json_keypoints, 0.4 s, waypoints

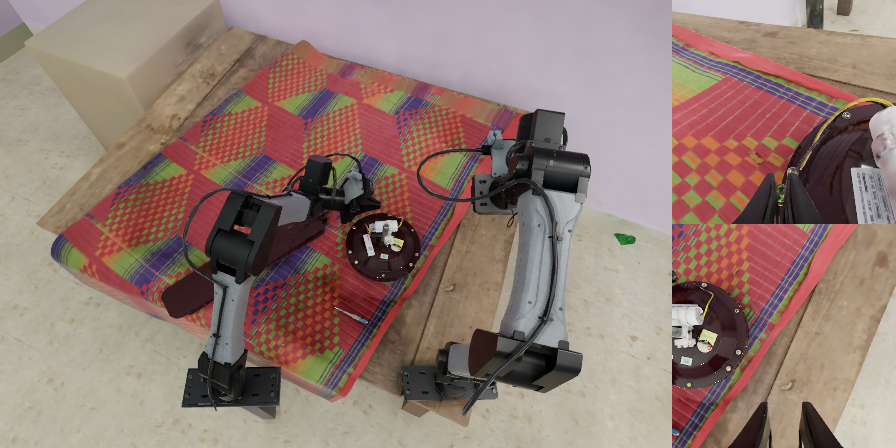R 273 -285 318, 46 1 -89, -1 -100 -2, 17. L 422 -100 99, 9 -93 -35, -99 -6 -8, 7. Camera -149 -10 923, 53 1 -85, -1 -100 -2
{"right": {"points": [218.7, -286.9, 424.5, 273.6, -266.8, 318.1, 273.1, -303.5, 317.2]}, "left": {"points": [412.0, 12.1, 140.9, 408.9, -100.7, 98.0, 435.5, -99.1, 100.1]}}

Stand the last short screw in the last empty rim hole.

{"right": {"points": [218.9, -286.8, 424.6, 273.7, -266.9, 318.1, 273.1, -303.4, 317.3]}, "left": {"points": [412.2, 9.6, 119.9, 410.1, -102.2, 75.1, 430.1, -101.1, 76.2]}}
